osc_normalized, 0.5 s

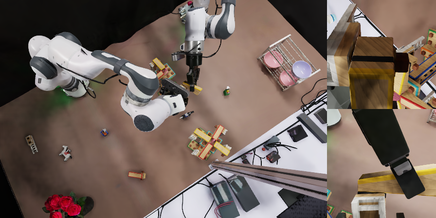R 523 -16 459, -24 66 -71, 92 39 5, 49. L 537 54 446, 69 -40 -60, -24 65 -72, 32. Camera 724 -233 1329, -19 12 -97, 53 85 0

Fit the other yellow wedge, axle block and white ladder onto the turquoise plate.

[-0.038, -0.320, 0.018, -0.140, -0.005, -0.123, -0.12, -0.012, -0.002, -0.010, -0.004, 0.024, 0.040, 1.00]
